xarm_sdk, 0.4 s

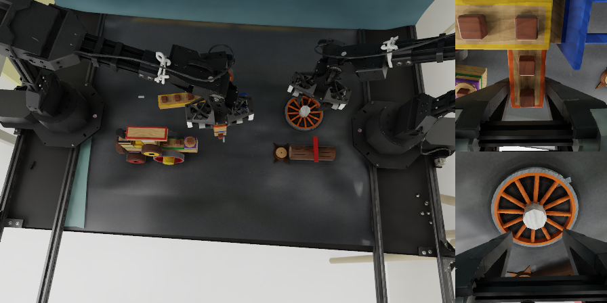R 61 -232 67, -1 -1 -100, -30 -96 1, 53. L -43 17 136, 5 2 -100, 20 -98 -1, 31. Camera -307 -14 811, 27 1 -96, 7 -100 1
right.set_servo_cartesian([60.5, -232.4, 67.0, 179.6, 0.2, -17.2])
right.set_gripper_position(697)
left.set_servo_cartesian([-43.1, 17.4, 135.9, -179.4, -3.1, 11.4])
left.set_gripper_position(406)

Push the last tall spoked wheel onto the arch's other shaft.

right.set_servo_cartesian([60.0, -233.6, 63.8, 179.4, 0.5, -5.3])
right.set_gripper_position(686)
left.set_servo_cartesian([30.5, 32.9, 143.1, -179.6, -3.1, 50.0])
left.set_gripper_position(0)
